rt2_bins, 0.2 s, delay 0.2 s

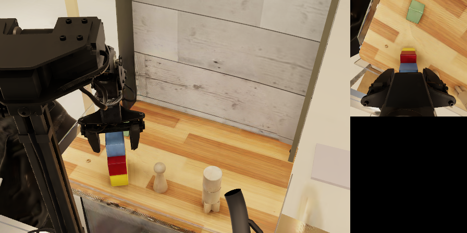R 241 83 81, 1 0 -100, 48 -88 0, 49. Camera -179 -181 599, 68 26 -69, 35 -94 0

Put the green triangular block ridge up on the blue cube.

0 134 131 148 129 124 123 1
